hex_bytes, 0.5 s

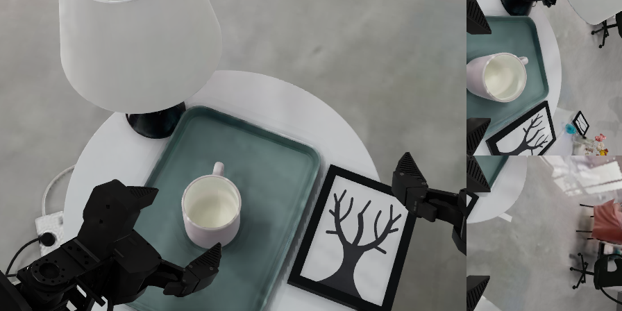R 260 634 300, -3 59 81, 100 -2 5, 108. L -56 741 254, 51 64 57, 75 0 -66, 108. Camera 849, 0 91 42, 100 0 0

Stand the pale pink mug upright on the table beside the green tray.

8008008008008008000007F67FEAC07FA7FA80107C
